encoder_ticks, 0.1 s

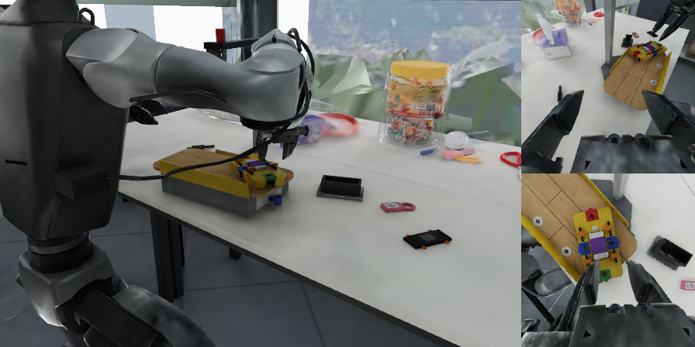R joints -45 -82 26 -25 55 63 39, 264 -174 102, 27 40 -88, 83 -56 0, 37. L joints -2 106 -28 -38 -73 -11 -8, 238 115 130, 55 -69 -48, -78 -63 0, 83. Camera -289 -607 359, 71 59 -38, 64 -77 0
1537,1120,2346,1765,2671,2766,2487,37,2023,3254,1731,1619,1217,1926,1954,83

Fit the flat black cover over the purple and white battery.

1598,1082,2265,1815,2751,2785,2414,43,2023,3254,1731,1619,1217,1926,1954,84
